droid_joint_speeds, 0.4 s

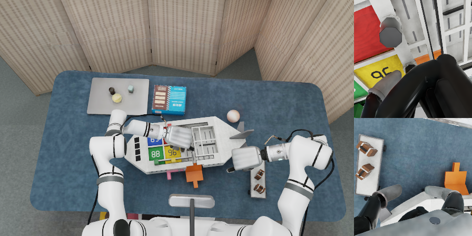R joints 71 -67 -45 -65 -123 98 11, 261 -199 199, -18 6 -98, -15 98 9, 36, tips 2 96 125, -7 128 147, -14 80 85, -30 80 74, -46 82 67. L joints -81 -94 35 -39 106 86 -28, 354 26 155, -28 -13 -95, -14 -97 18, 34, tips 9 94 125, 27 124 145, 22 86 74, 40 82 70, 57 84 61. Camera -16 50 1337, 40 0 -92, 3 -100 1

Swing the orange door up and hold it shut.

[0.03, 0.08, 0.01, -0.35, 0.00, -0.19, -0.43, 0.59, 0.000, 0.000, 0.000, 0.000, 0.000, 0.000, 0.000, 0.000, 0.000, 0.000, 0.000, 0.000, 0.000, 0.000, 0.000, -0.18, 0.32, 0.01, -0.42, 0.01, 0.01, 0.05, 0.58, 0.000, 0.000, 0.000, 0.000, 0.000, 0.000, 0.000, 0.000, 0.000, 0.000, 0.000, 0.000, 0.000, 0.000, 0.000]
